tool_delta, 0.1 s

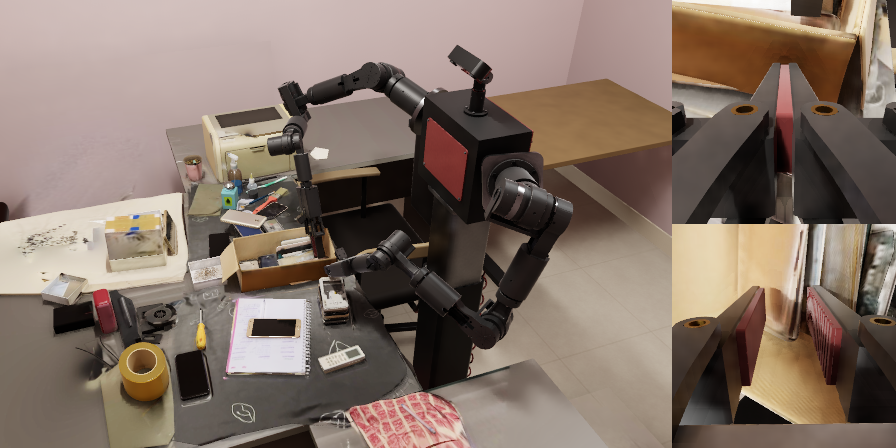R -56 1225 1630, 17 90 -39, -38 43 82, 26. L -24 1219 1535, -39 62 68, 87 1 49, 0. Camera 1282, 0 56 83, 100 0 0

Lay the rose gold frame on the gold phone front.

R500500502500500500499 L500500500
